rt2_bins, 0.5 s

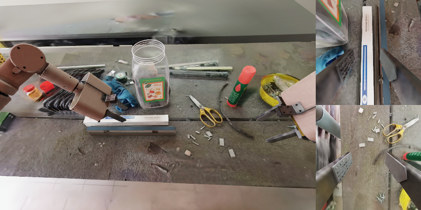R 474 -389 150, 1 37 -93, 100 0 1, 70. L 567 103 88, 2 -57 -82, -100 -3 -1, 52. Camera 254 -78 573, 59 7 -80, 4 -100 -5

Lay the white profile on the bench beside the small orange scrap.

0 128 128 128 128 128 128 37 129 129 101 127 129 127 123
